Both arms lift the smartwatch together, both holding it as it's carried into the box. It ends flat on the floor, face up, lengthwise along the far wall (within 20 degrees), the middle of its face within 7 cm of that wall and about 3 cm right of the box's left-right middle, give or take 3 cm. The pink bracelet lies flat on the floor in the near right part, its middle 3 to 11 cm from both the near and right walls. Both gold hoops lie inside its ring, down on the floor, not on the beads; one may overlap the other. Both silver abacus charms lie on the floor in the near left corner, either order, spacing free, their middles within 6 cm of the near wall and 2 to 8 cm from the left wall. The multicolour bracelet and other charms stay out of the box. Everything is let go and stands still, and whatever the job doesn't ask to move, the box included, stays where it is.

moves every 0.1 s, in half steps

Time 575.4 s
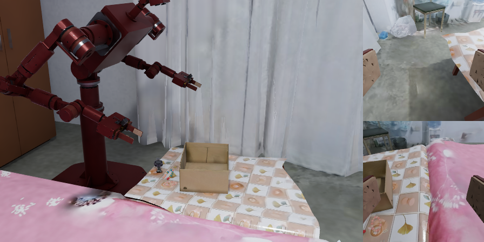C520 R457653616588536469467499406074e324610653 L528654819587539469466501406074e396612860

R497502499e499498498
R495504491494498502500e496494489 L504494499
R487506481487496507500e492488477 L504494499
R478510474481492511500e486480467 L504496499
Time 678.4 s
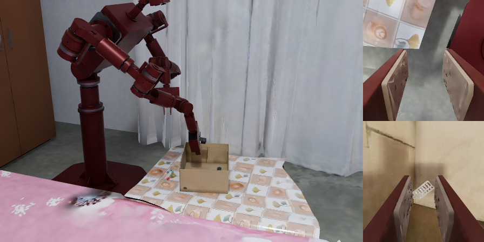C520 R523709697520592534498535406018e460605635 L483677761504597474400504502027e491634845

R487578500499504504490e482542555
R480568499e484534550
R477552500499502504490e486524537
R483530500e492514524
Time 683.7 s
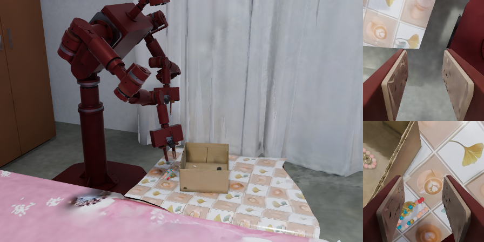C520 R490694649518596478413505451031e448600605 L483677761504597474400504502027e491634845

R460644465490518501500e469574539
R457624469490512501500e470564536
R462594476492508501500e475548530
R472556487494504502500e483530519
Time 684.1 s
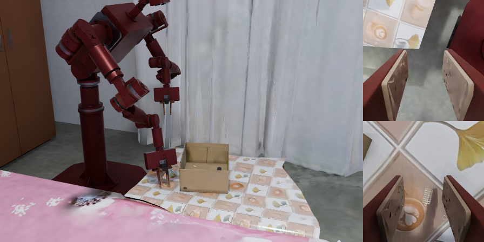C520 R481721642514594469408501461031e442613613 L483677761504597474400504502027e491634845

R488520496e492512507
R497504499
hold
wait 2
R501502502499500498495
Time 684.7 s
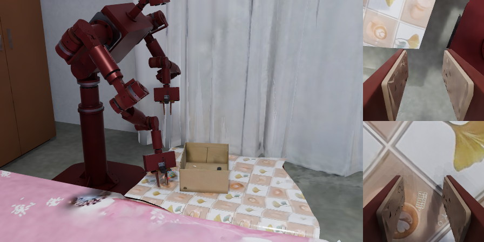C520 R481722641514594468408500461030e442614614 L483677761504597474400504502027e491634845

R499504504499500498495
R499506504
R499506504e517488505
R501504502e520484503
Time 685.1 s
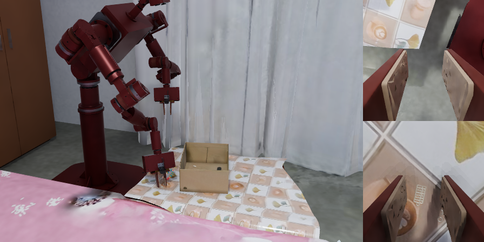C520 R480724643514594468408500461027e442615615 L483677761504597474400504502027e491634845

R505502502
R501502502502502499500
R501504502
R500506500
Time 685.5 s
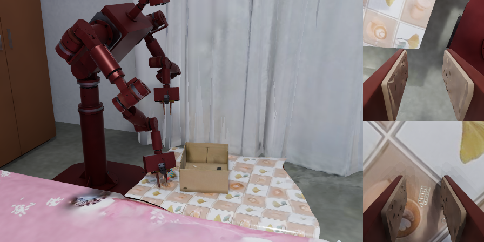C520 R481724643514594469408501461027e444614615 L483677761504597474400504502027e491634845

R500506500e515490505
R500504500e517488507
hold
R502502499
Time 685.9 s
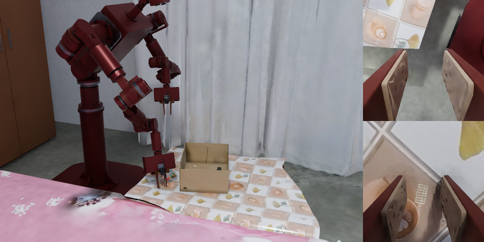C520 R480725643514594469408501462027e446612616 L483677761504597474400504502027e491634845

R500504500
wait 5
R500502500
hold
hold
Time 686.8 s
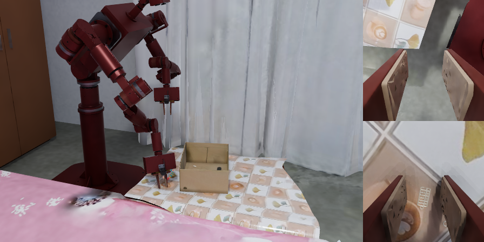C520 R481726643514594469408501462027e446612616 L483677761504597474400504502027e491634845

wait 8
R500502500
hold
hold
hold
hold
hold
R500502500
hold
hold
hold
hold
hold
R500502500500500500493
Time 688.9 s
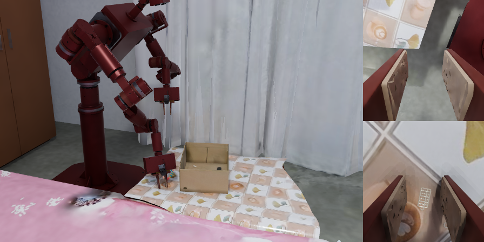C520 R481726643514594469408501462026e446613616 L483677761504597474400504502027e491634845

R502500499500500500493
R500498500500500500487
R497498499500500500488
R499500498500500500491
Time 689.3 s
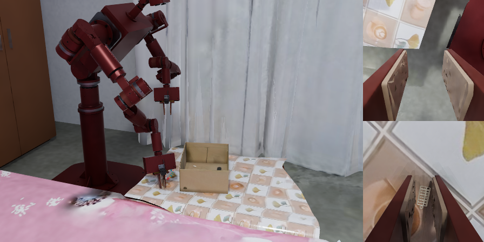C520 R480726643514594469408501462010e446613616 L483677761504597474400504502027e491634845

R502500499500500500492
R501500502500500500495
hold
hold
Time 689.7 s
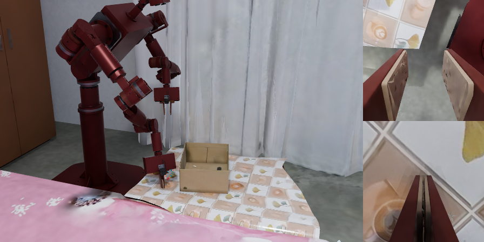C520 R480726643514594469408501462000e446612616 L483677761504597474400504502027e491634845

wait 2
R496476508500496500500
R493454515502494499500
R497456514504482501500
R497464510508472504500
